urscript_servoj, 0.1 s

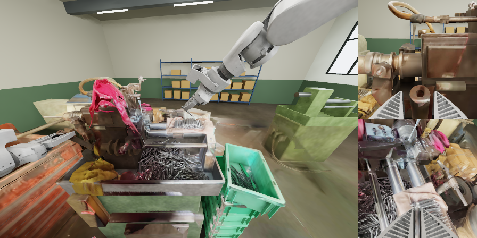R joints 120 -33 -150 -123 107 -20 13, 553 -7 180, 54 47 -70, 84 -34 42, 8. L joints 103 31 -69 -125 -61 25 -22, 459 578 75, 99 1 -15, 1 -100 0, 43. Base. Camera 57 24 359, 89 1 -45, 1 -100 0
servoj([2.0997, -0.5842, -2.6260, -2.1483, 1.8612, -0.3529, 0.2209]) # right
rq_move(239) # right
servoj([1.8022, 0.5488, -1.1995, -2.1879, -1.0602, 0.4402, -0.3869]) # left
rq_move(164) # left
set_base([0.000, 0.000, 0.0000])

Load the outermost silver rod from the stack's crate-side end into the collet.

rq_move(255) # right
servoj([1.8120, 0.5339, -1.2273, -2.2033, -1.0769, 0.4501, -0.4001]) # left
rq_move(159) # left
set_base([0.000, 0.000, -0.0004])
